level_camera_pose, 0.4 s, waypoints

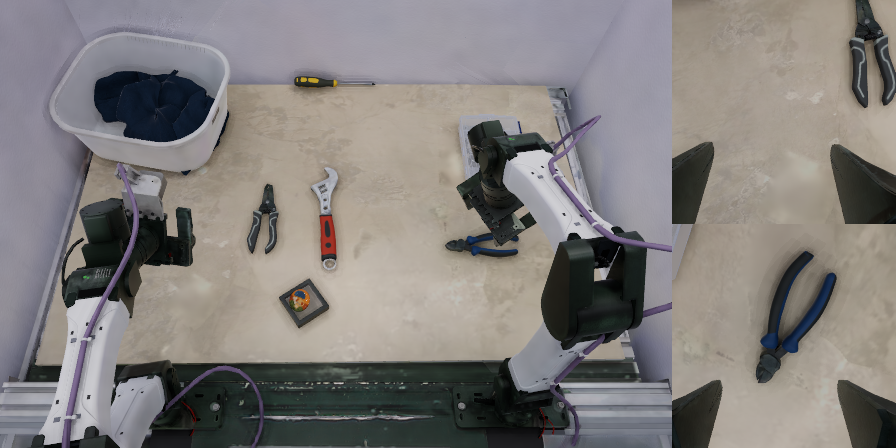R 299 848 487, 35 92 18, 46 0 -89, 87. L -297 814 434, 12 59 80, 99 0 -15, 87. Camera 962, 1 87 49, 100 -1 0
R575712372535592518546500411087 L426704359512559580599500485087

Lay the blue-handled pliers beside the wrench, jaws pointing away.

R574713371513591538596497473077 L426704359512559580599500485088
